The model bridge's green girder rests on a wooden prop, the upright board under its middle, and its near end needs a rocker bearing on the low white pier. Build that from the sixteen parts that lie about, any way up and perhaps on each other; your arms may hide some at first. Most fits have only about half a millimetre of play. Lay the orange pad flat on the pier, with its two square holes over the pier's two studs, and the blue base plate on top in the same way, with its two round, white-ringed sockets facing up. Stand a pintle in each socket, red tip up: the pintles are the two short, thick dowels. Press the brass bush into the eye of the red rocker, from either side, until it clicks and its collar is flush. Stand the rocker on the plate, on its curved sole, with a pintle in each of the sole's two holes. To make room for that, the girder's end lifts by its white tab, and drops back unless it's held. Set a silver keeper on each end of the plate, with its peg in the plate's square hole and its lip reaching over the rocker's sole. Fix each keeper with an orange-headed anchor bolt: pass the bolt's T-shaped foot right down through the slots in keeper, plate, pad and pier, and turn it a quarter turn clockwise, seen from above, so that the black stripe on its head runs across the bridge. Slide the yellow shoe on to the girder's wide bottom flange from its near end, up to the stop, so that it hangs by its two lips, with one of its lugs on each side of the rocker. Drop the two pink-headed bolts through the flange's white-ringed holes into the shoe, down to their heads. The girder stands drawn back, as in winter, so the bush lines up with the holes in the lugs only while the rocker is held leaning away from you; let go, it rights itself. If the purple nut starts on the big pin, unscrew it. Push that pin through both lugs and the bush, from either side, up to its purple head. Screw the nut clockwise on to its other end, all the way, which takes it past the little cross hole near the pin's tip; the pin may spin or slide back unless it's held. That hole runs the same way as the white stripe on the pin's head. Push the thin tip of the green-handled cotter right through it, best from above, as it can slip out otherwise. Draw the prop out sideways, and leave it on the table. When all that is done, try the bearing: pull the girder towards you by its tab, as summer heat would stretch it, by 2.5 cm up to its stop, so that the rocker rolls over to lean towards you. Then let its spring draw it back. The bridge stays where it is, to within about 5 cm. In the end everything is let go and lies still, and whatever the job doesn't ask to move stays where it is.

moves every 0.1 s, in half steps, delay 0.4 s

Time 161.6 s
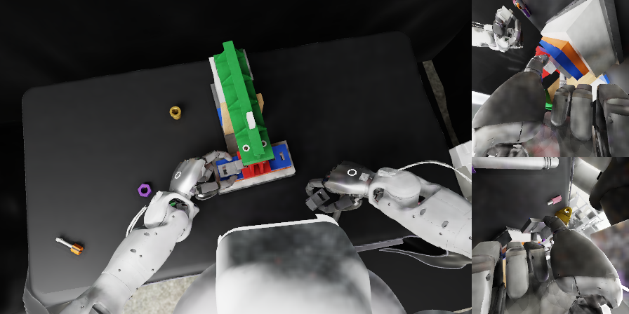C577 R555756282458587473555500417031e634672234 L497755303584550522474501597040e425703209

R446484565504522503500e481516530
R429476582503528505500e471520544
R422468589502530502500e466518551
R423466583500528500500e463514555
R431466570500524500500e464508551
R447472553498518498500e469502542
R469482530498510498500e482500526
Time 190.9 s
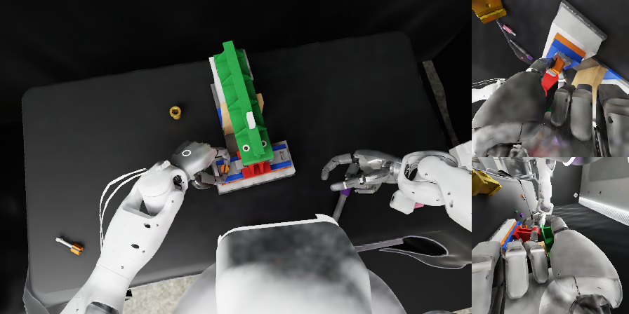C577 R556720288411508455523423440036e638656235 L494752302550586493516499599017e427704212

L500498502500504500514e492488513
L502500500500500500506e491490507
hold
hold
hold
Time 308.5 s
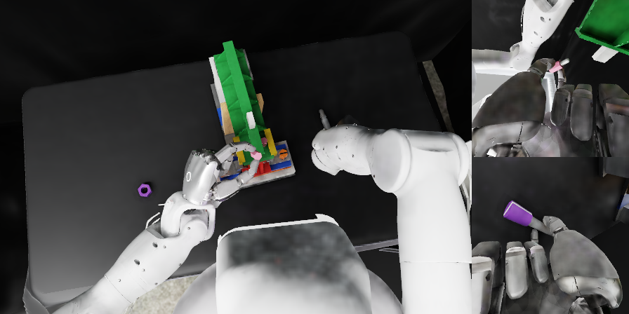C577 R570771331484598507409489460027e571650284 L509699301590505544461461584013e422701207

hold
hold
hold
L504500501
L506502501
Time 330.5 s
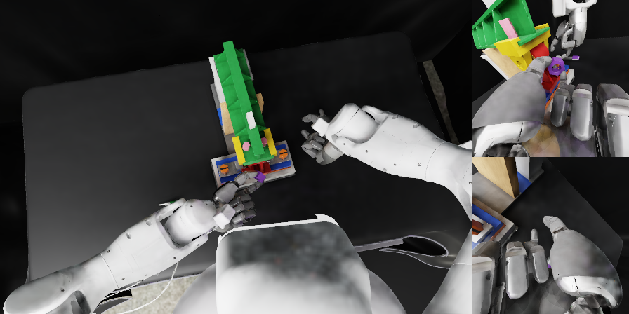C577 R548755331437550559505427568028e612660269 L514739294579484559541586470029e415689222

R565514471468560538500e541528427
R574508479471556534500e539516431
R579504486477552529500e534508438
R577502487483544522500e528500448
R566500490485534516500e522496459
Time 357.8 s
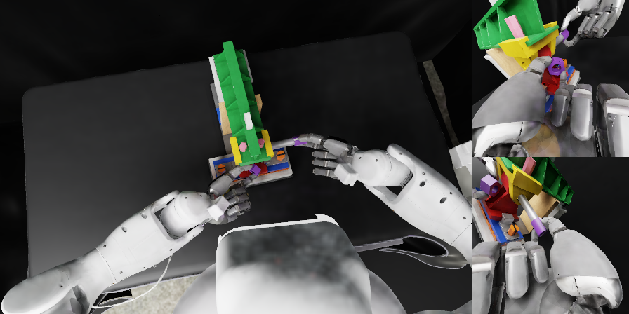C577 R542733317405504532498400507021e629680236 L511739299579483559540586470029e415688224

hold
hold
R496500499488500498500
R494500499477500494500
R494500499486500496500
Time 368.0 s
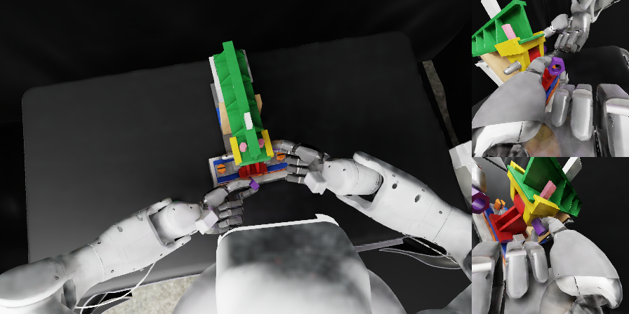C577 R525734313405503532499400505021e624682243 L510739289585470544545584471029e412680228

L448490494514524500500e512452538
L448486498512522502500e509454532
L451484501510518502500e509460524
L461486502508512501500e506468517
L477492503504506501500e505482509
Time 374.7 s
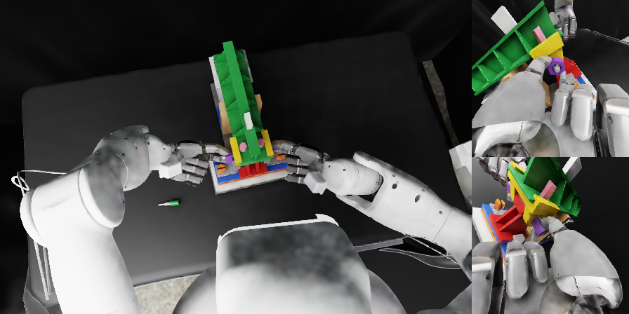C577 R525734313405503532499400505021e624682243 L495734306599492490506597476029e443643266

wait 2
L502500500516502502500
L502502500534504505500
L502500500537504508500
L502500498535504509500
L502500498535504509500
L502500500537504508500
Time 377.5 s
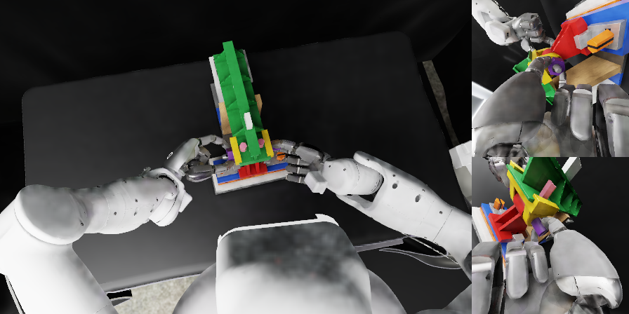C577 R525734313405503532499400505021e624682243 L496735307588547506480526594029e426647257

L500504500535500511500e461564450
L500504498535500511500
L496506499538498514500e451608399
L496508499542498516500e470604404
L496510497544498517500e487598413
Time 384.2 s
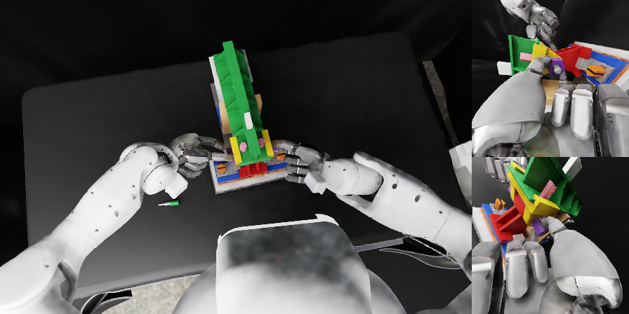C577 R525734313405503532499400505021e624682243 L496735306594526479489585552030e412677233

L500500500535500507500
L500500500535498507500
L498500500535498509500
L498502500535500509500
L500502500533500507500
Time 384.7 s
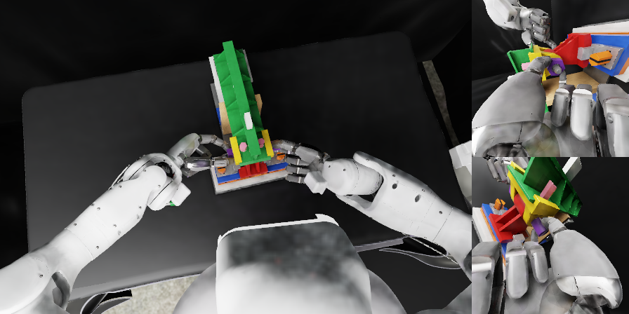C577 R525734313405503532499400505021e624682243 L497735307592538490483561577030e410677229

L500500500533500507500
L500500500535500509500e502500502
L500502500535500509500e503500505
L500500502535500507500
L500500502535500507500
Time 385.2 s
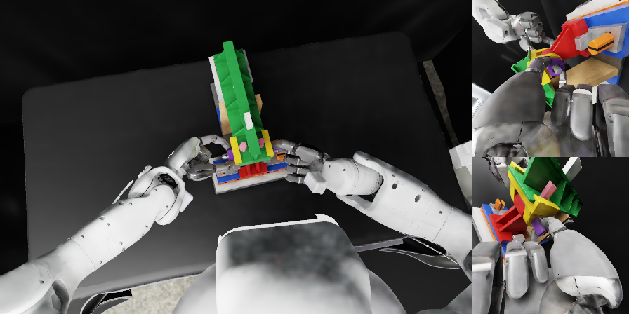C577 R525734313405503532499400505021e624682243 L497735307588547505479531593030e410678227

L500500500535500507500
L500500500535498507500
L500502500535498509500
L500502502533500509500
L500500502533500507500
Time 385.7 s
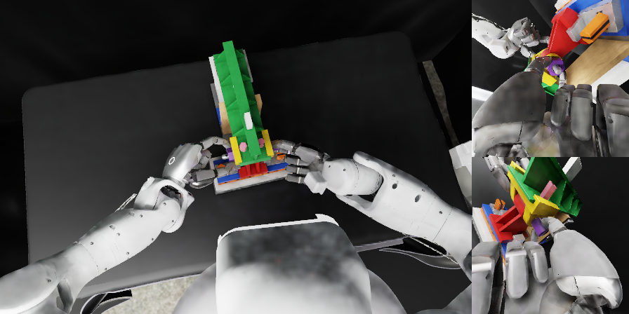C577 R525734313405503532499400505021e624682243 L497735307585549521478496597030e411680227

L500500500535500507500
L500500500535500509500e516532486
L500500502535498507500e520540477
L500504500533498507500
L500502500533500507500
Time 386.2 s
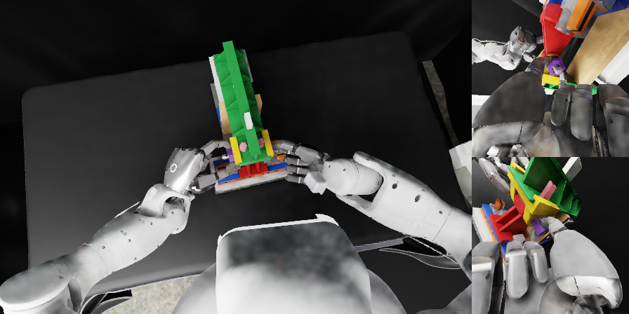C577 R525734313405503532499400505021e624682243 L497735307581546538479462590030e414685226

L498502500533498507500e547568444
L500504498518498503500e532542464
L503504496
hold
hold
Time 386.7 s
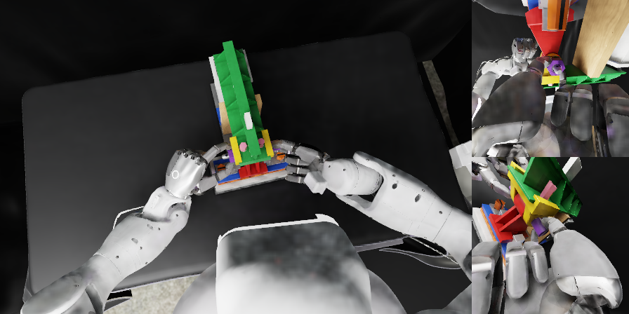C577 R525734313405503532499400505021e624682243 L497735308577537552484433572030e420696220

L498500500500500500516
L498500500500500500516
L500500500500500500507
hold
hold
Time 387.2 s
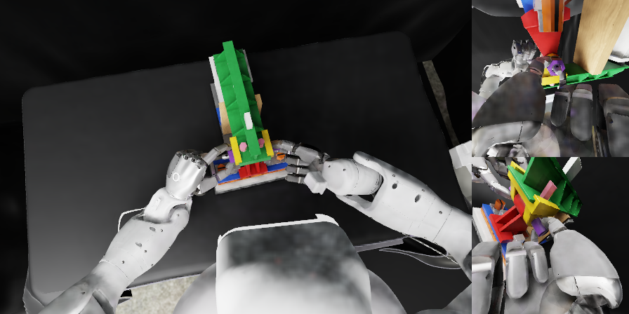C577 R525734313405503532499400505021e624682243 L497735308577535554484429569031e423700216

hold
L498498500488500498500
L494498499475500494500
L494498501481500495500
L496502499478500497500e495502481
L498502498469500493500e493500479
L499504496467500493500
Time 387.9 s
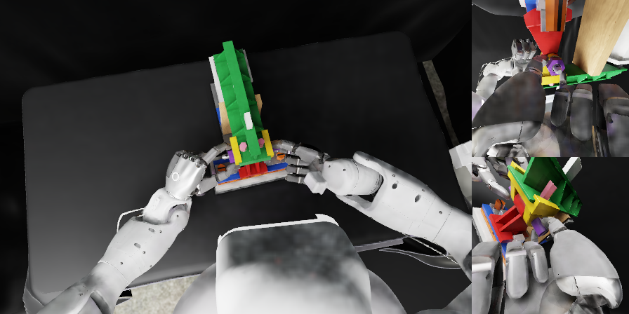C577 R525734313405503532499400505021e624682243 L496735308577536553483432572039e422700215

L498502500467500493500
L498502500467500493500
L498502498467500493500
L498502498467500493500
L498502500467502493500
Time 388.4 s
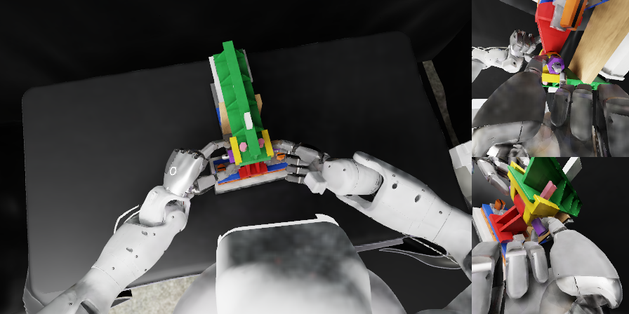C577 R525734313405503532499400505021e624682243 L496734308580544541479457588040e419697212

L498502500467502493500
L498502498469500493500
L498502498469500493500
L498502500467500493500
L500500500467500493500
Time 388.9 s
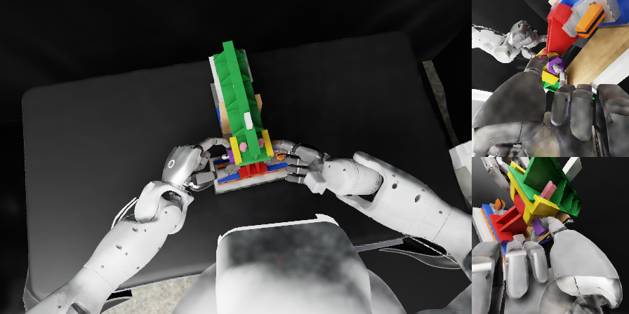C577 R525734313405503532499400505021e624682243 L496735307583548527478485596040e416694212

L502500498467500493500e491484517
L502500498467500493500e493484519
L502500500469502493500
L502500500483502495482
L500500500496500499482
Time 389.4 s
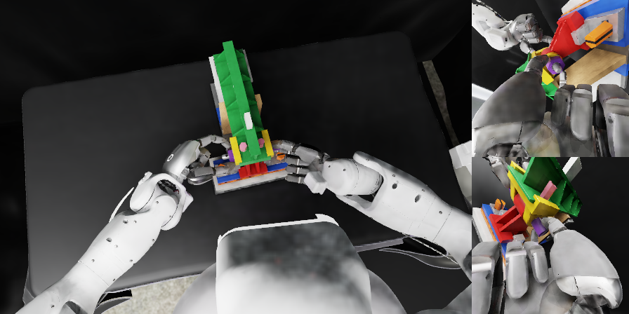C577 R525734313405503532499400505021e624682243 L496735307587548510478520595040e414692214

L500502498498500500494
hold
hold
hold
L500502500516500504506
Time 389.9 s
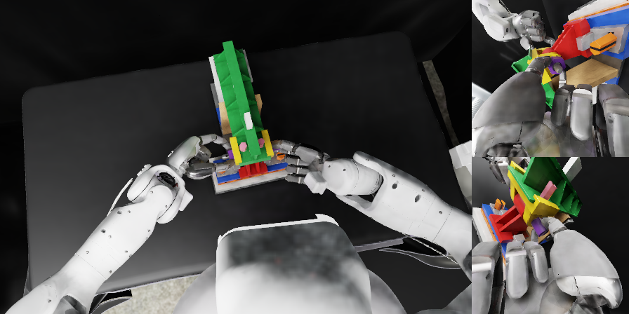C577 R525734313405503532499400505021e624682243 L497735307589545502479537590030e413690217

L500502500529500508500
L500502500531500509500
L500502500533500507500
L500502500533500507500
L500502500531498507500
L500502500531498507500
L500502500533500509500e503502505
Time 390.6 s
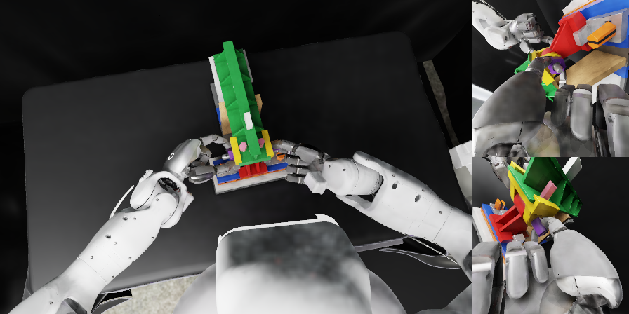C577 R525734313405503532499400505021e624682243 L497735307587548511478517596030e414691215

L500502500517500505500e499498506
hold
hold
hold
L498502500514500504500
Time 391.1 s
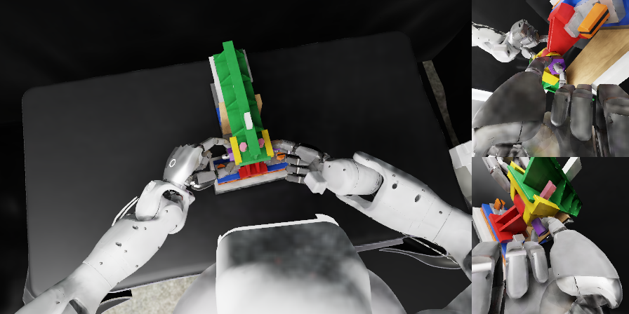C577 R525734313405503532499400505021e624682243 L497734307583548526478487597030e415693214

L500502502525500506500
L500502500529500506500
L500502500529498508500
L500500500529498508500
L500500500529500506500
L500500500518500503500
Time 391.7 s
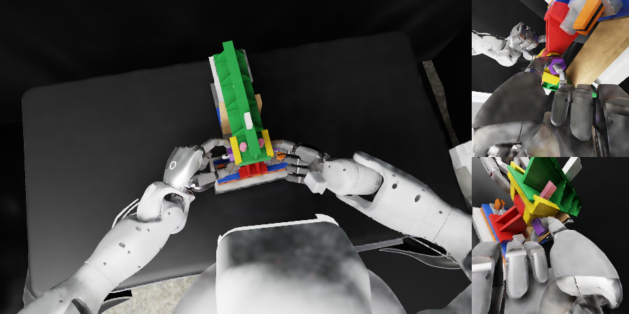C577 R525734313405503532499400505021e624682243 L497734308582547532479473594030e416694215

hold
hold
hold
L500502500500500500516
L500502500500500500516
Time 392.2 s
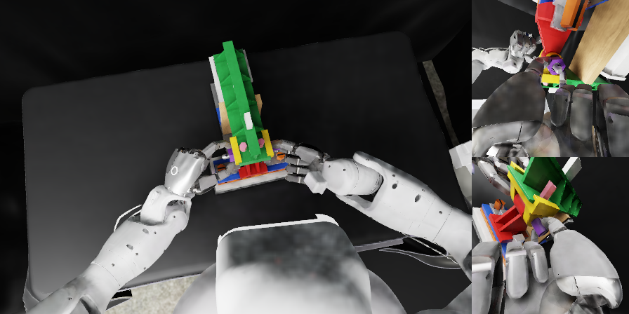C577 R525734313405503532499400505021e624682243 L497735308580543542480453586030e418696215

L500500500500500500507
hold
hold
hold
hold
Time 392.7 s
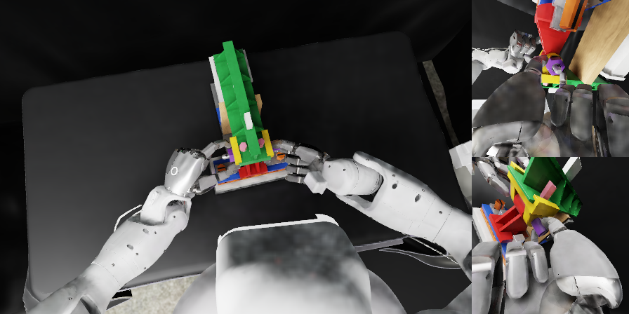C577 R525734313405503532499400505021e624682243 L497735308579543543480453586039e419696215

hold
hold
hold
R500500500500500500516
R500500500500500500516
R500500500500500500508
R502500502
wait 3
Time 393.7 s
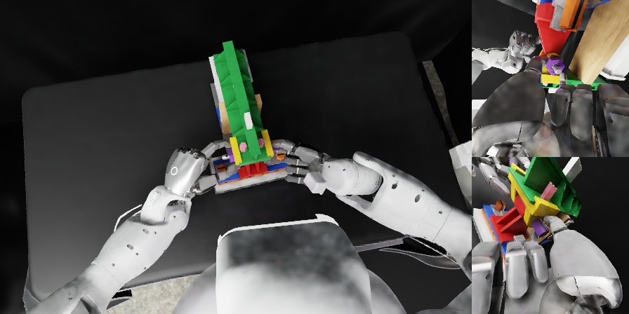C577 R524733312405502531499400505031e624682243 L497735308579543543480453586040e418696214

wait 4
L479490489e481486489
L440468469e452458468
L432466465e449450464
L466486485e476474482
L492498497
hold
hold
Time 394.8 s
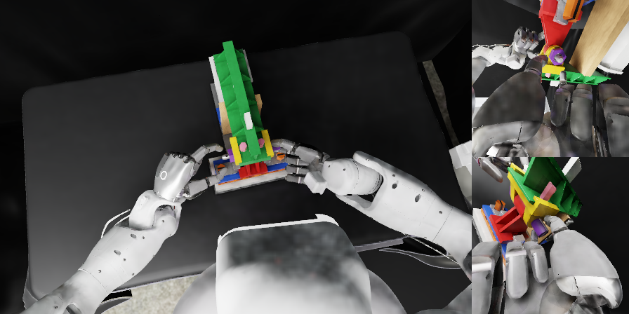C577 R524733313405502532499400505032e624682243 L490730304580543542480453586040e413692211

hold
L500506500495500503500e498498500
L499524494486502510500e494492499
L494548485477504519500e488484498
L486566476467504529500e484478498
L471580467462502539500e481474495
L453590461461498547500e481470495
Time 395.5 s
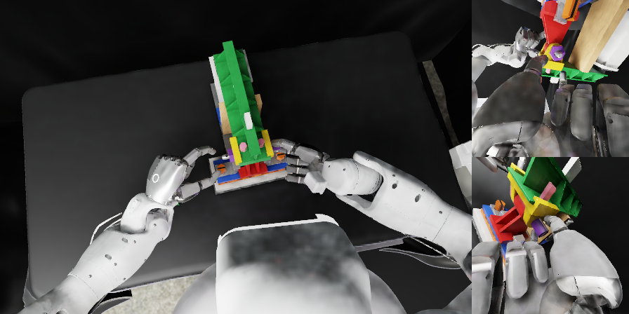C577 R524733313405502532499400505032e624682243 L487731302579546541481455587040e410688209

L436590456464494553500e481470493
L420580455467494556500e483470491
L414564457472492552500e485472492
L416546465481492548500e487476492
L429530473486494538500e491482495
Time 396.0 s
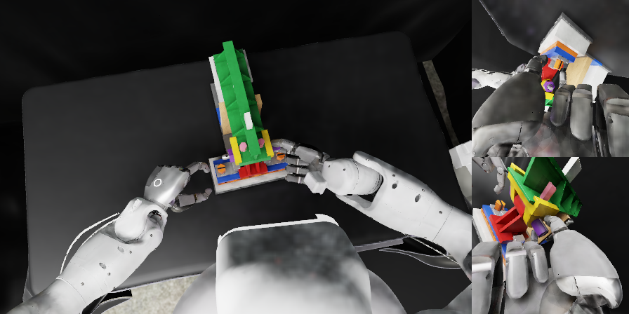C577 R524733313405502532499400505032e624682243 L479752293556580519493482598040e406682208

L456516483492496523500e494488497
L484506496499500508500e498496500
hold
hold
hold
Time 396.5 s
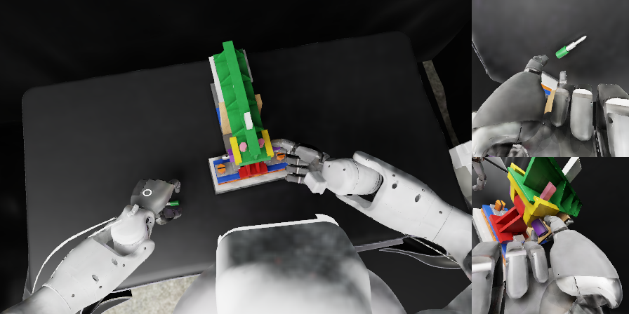C577 R524733313405502532499400505032e624682243 L459766283517599503490499599040e403676206

hold
L500500500500500500485
L500500500500500500485
hold
hold
hold
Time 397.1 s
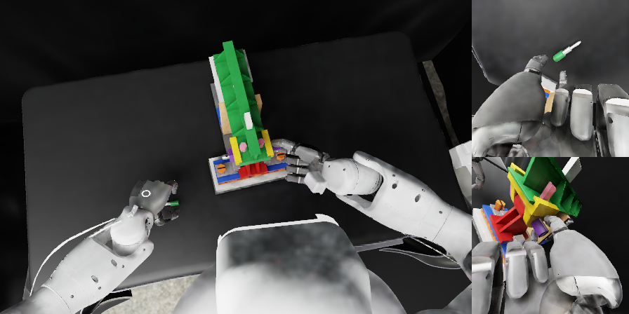C577 R524733313405502532499400505032e624682243 L458766283515599502490499600037e402676206

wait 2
L500512500
L502522502
L506522501
L504520501
L504520499
L504512499
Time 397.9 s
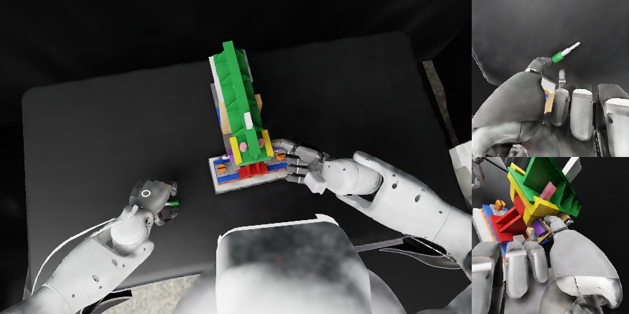C577 R524733313405502532499400505032e624682243 L457768283515599502490499599026e403676207

L502508500
L502510500
L502506498500500500481
L500502498500500500481
hold
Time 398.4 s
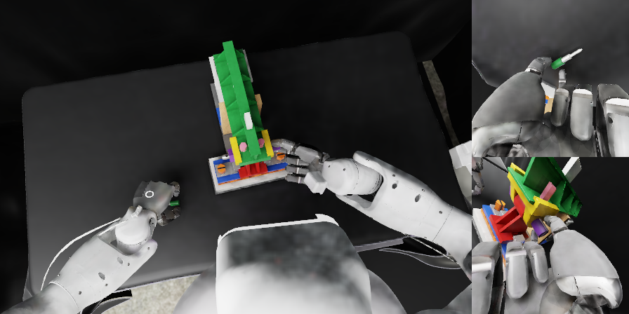C577 R524733313405502532499400505032e624682243 L458772284515599502490499600026e404679208

hold
hold
hold
L500490500
L500478500
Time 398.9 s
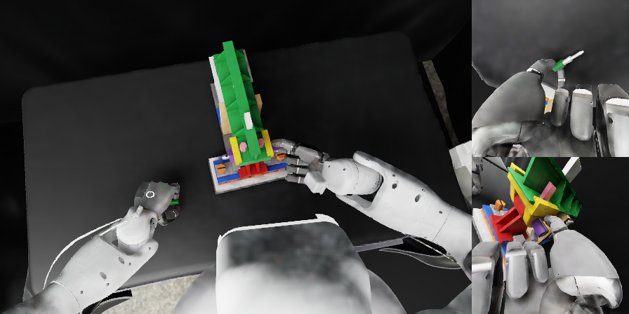C577 R524733313405502532499400505032e624682243 L459773283515599502490499600010e405680208

L498474500
L498472500
L498472500
L498484500
L498496500
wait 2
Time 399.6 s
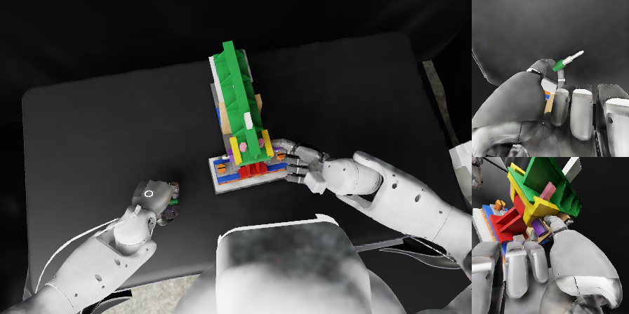C577 R524733313405502532499400505032e624682243 L459768283515599502490499600010e403677207

hold
L523482520506498489500e504508503
L579434567522496459500e513526506
L621374609541494427500e525546510
L611332622551490417500e531554507
L570330602549486429500e532550503
L527384561533488454500e522534499
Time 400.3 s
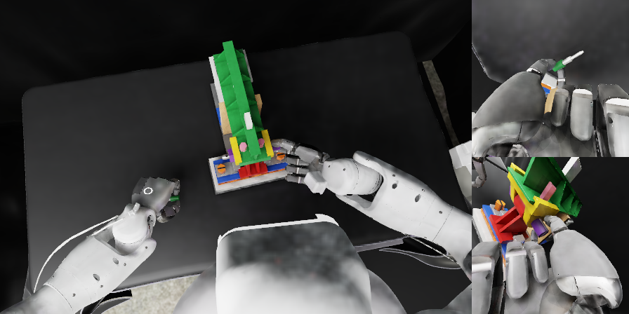C577 R524733313405502532499400505032e624682243 L463762288523597507489495599010e404677207

L509458520513496484500e510514500
L502496502
hold
hold
hold
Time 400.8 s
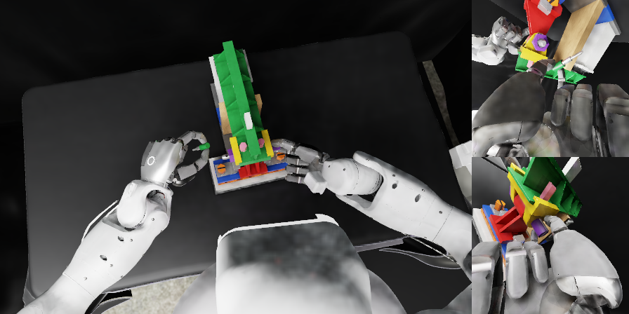C577 R524733313405502532499400505032e624682243 L482726312568560542470470591010e410688208

hold
L519494497502500490500e510514498
L556476488503500464500e534544487
L582456480506496436500e563576469
L570446478506484422500e589588449
L531452480504474422500e599580434
L496468483502470436500e591558433
L485486490500476462500e560532454
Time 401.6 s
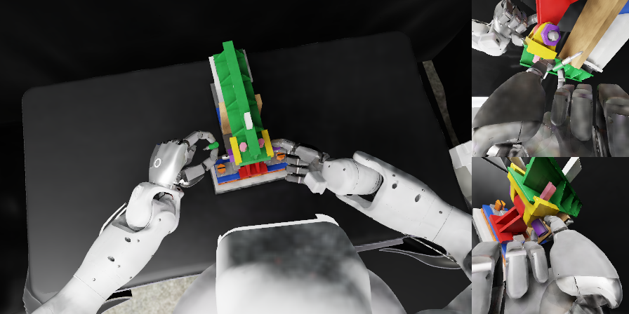C577 R524733313405502532499400505032e624682243 L490722310578545544464474590010e415694205

L495498495500490486500e525512484
hold
hold
hold
hold
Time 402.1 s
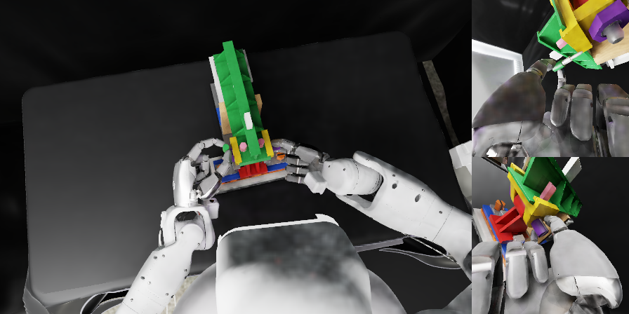C577 R524733313405502532499400505032e624682243 L495713307579500561439498579010e435710192

L500504500
L500508500
L500510500
L500510500
L500508500
L500506500
L502506500
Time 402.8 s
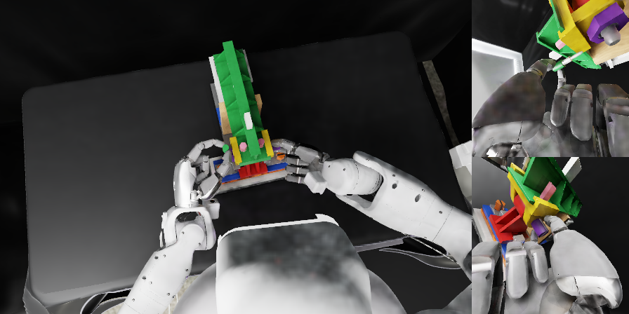C577 R524733313405502532499400505032e624682243 L495714307578499562438498578010e436710192

L502508500e513506494
L502508500e513506492
L502508498
L500506498
L500506500
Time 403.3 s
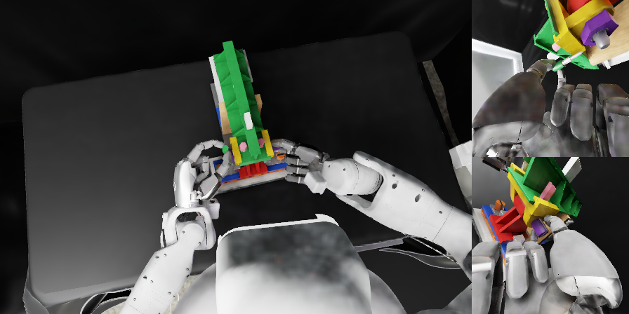C577 R524733313405502532499400505032e624682243 L494716307578499562438498578010e436711192

L502508500
L502508500
L500504500
hold
hold
